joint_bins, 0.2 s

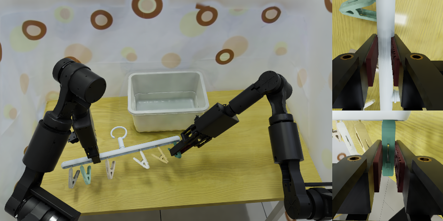R joints -54 99 123 -82 38 112 3, 492 -28 115, -9 70 -71, 15 -70 -70, 12. L joints 22 101 -89 -75 -14 133 -144, 488 226 132, 1 1 -100, 98 17 1, 14. Camera -5 58 914, 64 -7 -76, -11 -99 0

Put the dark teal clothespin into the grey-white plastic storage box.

142 123 118 138 113 132 138 0 128 128 128 128 128 128 128 0
